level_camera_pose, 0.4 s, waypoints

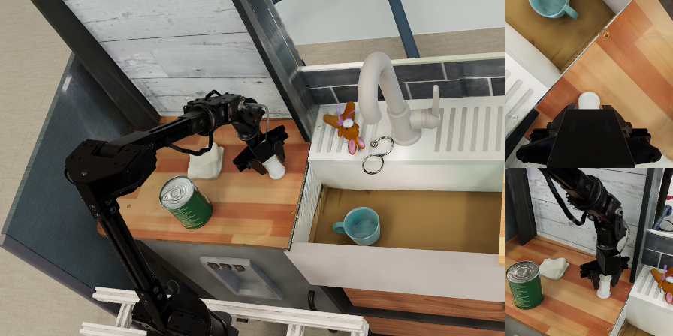R -313 834 608, 0 100 1, -87 0 -49, 29. Camera 875, -32 77 55, 92 38 0
R422708402500600501413500451029

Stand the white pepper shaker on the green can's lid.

R421701401499600501413499451016
